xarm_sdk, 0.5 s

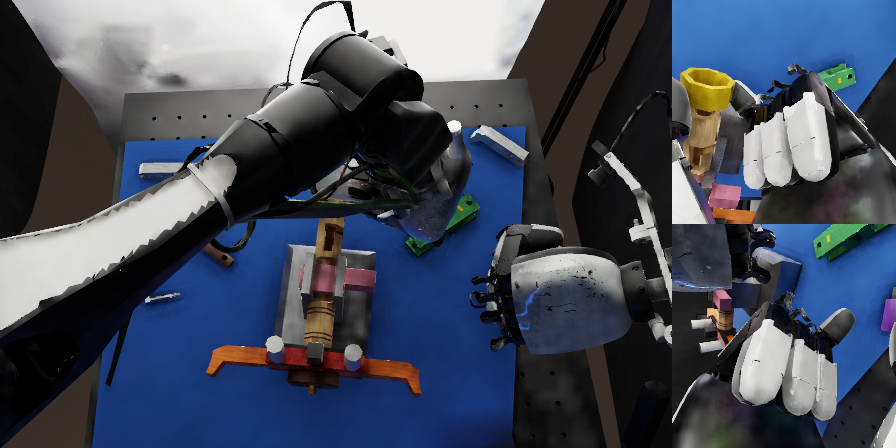R 442 -170 53, 17 4 -98, 26 -97 0, 27, tips 47 100 66, 49 47 72, 27 75 4, 40 74 -11, 54 71 -26. L 515 9 93, -9 68 -73, -8 -74 -67, 32, tips 30 -104 72, 29 -48 75, 13 -73 13, 26 -76 -3, 41 -77 -15. Camera 174 17 684, 46 -1 -89, -2 -100 0
right.set_servo_cartesian([441.7, -169.8, 53.0, 179.8, -10.1, 15.2])
right.set_gripper_position(236)
right.move_thumb(46.5, 100.3, 66.2)
right.move_index(49.1, 46.9, 71.6)
right.move_middle(27.2, 74.7, 3.6)
right.move_ring(40.3, 74.4, -10.8)
right.move_little(53.9, 71.1, -25.7)
left.set_servo_cartesian([515.4, 8.7, 92.7, -137.4, 6.6, 0.1])
left.set_gripper_position(286)
left.move_thumb(29.8, -103.8, 71.6)
left.move_index(28.5, -48.0, 74.8)
left.move_middle(13.2, -73.0, 13.5)
left.move_ring(26.3, -76.1, -2.6)
left.move_little(41.4, -76.8, -14.6)

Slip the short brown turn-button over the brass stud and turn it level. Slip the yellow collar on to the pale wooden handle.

right.set_servo_cartesian([441.8, -170.0, 53.1, 179.8, -10.1, 15.2])
right.set_gripper_position(288)
right.move_thumb(46.5, 100.2, 66.2)
left.set_servo_cartesian([507.6, 10.1, 93.2, -136.4, 6.7, 0.2])
left.set_gripper_position(0)
left.move_thumb(29.8, -104.0, 71.6)
left.move_middle(13.2, -73.0, 13.4)
